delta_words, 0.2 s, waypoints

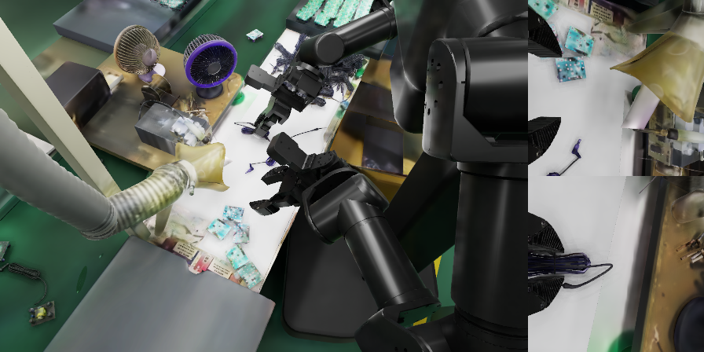R -21 822 688, -48 87 11, 22 0 97, 26. L -8 736 416, -64 73 25, 36 0 93, 68. Camera 849, 0 85 53, 100 0 0

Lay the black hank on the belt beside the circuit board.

R right 5 up 27 away 6 tipaway 0 close 15 L right 0 tipaway 0 open 1
